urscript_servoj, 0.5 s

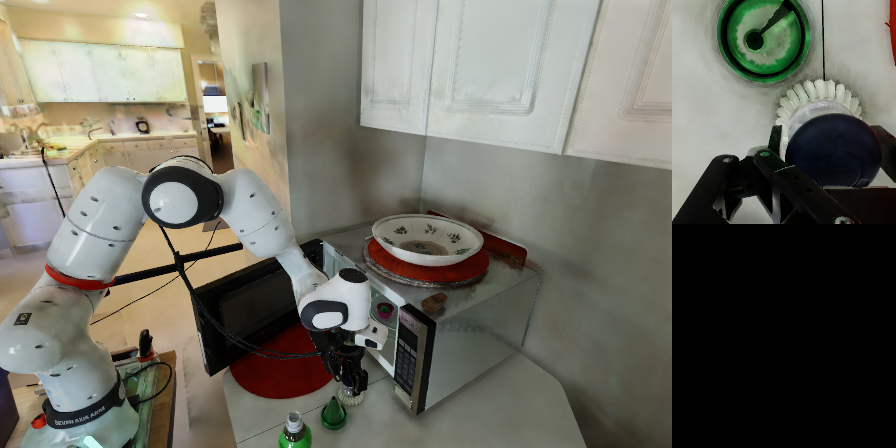R joints -3 34 -3 -118 3 153 -9, 579 -67 44, 0 1 -100, 0 100 1, 61. Camera 287 -660 777, 36 86 -37, 92 -39 0
servoj([-0.0580, 0.5965, -0.0552, -2.0649, 0.0514, 2.6769, -0.1584])
rq_move(65)

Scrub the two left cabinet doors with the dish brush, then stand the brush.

servoj([-0.0577, 0.5912, -0.0555, -2.0666, 0.0510, 2.6738, -0.1582])
rq_move(195)
